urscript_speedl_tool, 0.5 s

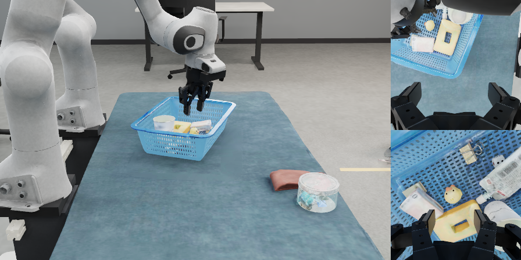R -6 481 1384, -11 99 10, -71 -1 -70, 51. L -80 286 1491, -5 100 -1, -100 -5 -1, 85. Camera 589, 0 37 93, 100 0 0

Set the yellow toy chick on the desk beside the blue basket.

speedl(in_tool([0.019, -0.001, 0.122, 0.01, 0.02, 0.01]), a=5) # right
rq_move(102) # right
speedl(in_tool([0.000, 0.000, 0.000, 0.00, 0.00, 0.00]), a=5) # left
rq_move(0) # left
